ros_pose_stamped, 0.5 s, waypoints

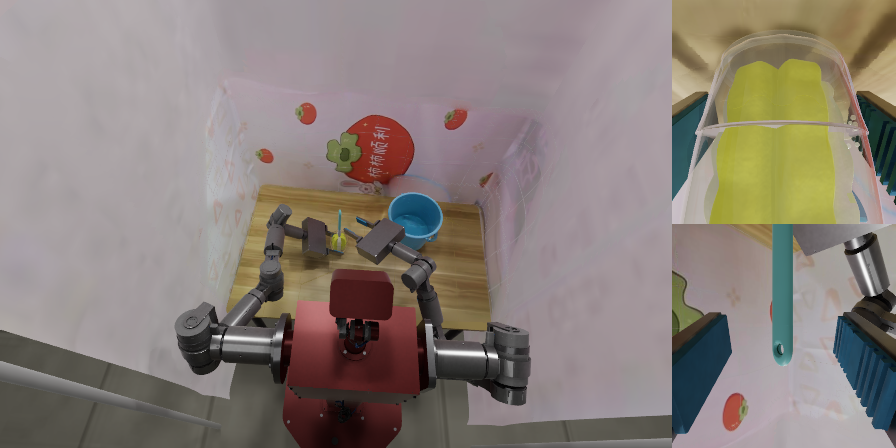R 449 4 263, 60 72 -35, -77 64 0, 54. L 491 56 28, 10 -79 -61, 99 13 0, 67. Camera -157 31 1303, 51 3 -86, 6 -100 0
right_pose: {position: {x: 0.4485, y: 0.0044, z: 0.2626}, orientation: {x: -0.350, y: 0.744, z: 0.242, w: 0.515}}
right_gripper: {position: 0.0536}
left_pose: {position: {x: 0.4907, y: 0.0558, z: 0.0283}, orientation: {x: 0.592, y: 0.674, z: -0.291, w: 0.332}}
left_gripper: {position: 0.0673}

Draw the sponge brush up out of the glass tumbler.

right_pose: {position: {x: 0.4864, y: 0.0536, z: 0.2417}, orientation: {x: -0.350, y: 0.741, z: 0.242, w: 0.519}}
right_gripper: {position: 0.0370}
left_gripper: {position: 0.0514}
